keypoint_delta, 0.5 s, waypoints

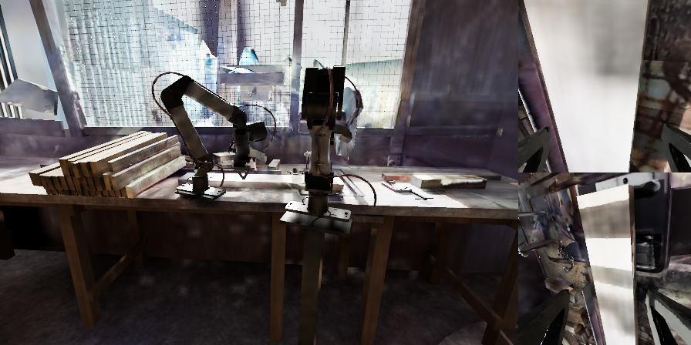R 255 158 963, 12 85 51, -20 53 -83, 64. L -61 277 1045, 5 92 38, -8 38 -92, 90. Camera 356, 0 27 96, 100 0 0

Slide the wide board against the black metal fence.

R500500500501498503499503496 L499503499496500503496499502
